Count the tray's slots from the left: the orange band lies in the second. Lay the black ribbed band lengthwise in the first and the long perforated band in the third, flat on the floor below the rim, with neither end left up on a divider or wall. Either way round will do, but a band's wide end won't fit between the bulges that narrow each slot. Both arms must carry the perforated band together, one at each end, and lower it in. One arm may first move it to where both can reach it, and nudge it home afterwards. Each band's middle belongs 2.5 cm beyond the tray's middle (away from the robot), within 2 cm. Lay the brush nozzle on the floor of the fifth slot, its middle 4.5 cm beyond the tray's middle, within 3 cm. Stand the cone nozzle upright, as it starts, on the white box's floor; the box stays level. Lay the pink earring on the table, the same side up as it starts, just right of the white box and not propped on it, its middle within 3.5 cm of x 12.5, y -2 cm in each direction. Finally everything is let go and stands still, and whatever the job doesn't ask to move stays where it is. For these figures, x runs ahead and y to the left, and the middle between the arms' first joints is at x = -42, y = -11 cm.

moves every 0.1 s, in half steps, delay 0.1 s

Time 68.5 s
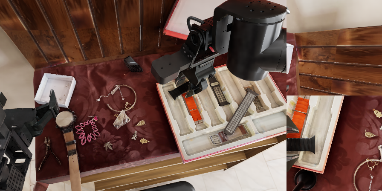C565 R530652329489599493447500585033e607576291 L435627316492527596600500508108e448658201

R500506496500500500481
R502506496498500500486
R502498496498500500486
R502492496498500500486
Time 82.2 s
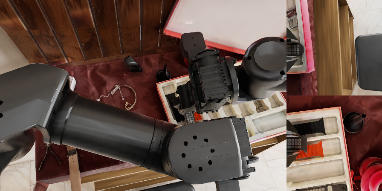C565 R532652313498599513599500515024e613574287 L535652289496597525401500484023e453580275

R500502500500500500485 L500502498500500500486
R500502500500500500485 L500502498500500500486
R500498498 L500496498
R500492498 L500492498
R502482502 L502482500
R504472506500498498490 L504472506
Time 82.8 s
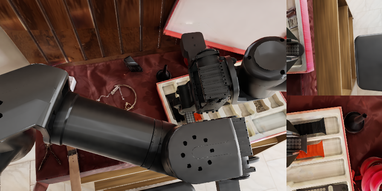C565 R532651313498599512599500515024e613574287 L536651288496597525401500484023e453580275

R507470518502496492490 L511470519502498494490
R510472529505494490490 L515472527503494490490
R516480539505492486490 L522482539505492486490
R521488547505492482490 L529490548505490482490
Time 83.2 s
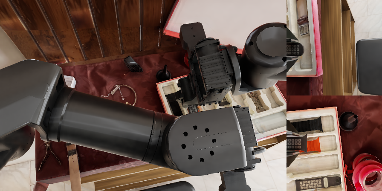C565 R534647317503599513598494518025e611571288 L538646292500596526402505482023e453580275

R523494551505490480490 L531494552505488480490e500534500
R525496553505490480490 L533494556505488480490e502538500
R523500547505490482490e465472512 L531502548503490480490
R520502543505492484490e465470510 L527504546503492482490
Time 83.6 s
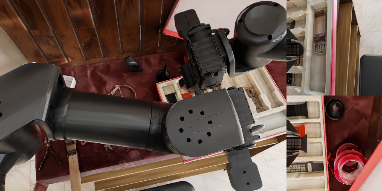C565 R539646326515597517595481525025e605569290 L545645303511595530405519475023e453585275

R516504533503494488490 L520504533503494488490
R511506525502496492490 L515506525502494492490
R507508512 L507506512
R502508504e488484501 L502508504
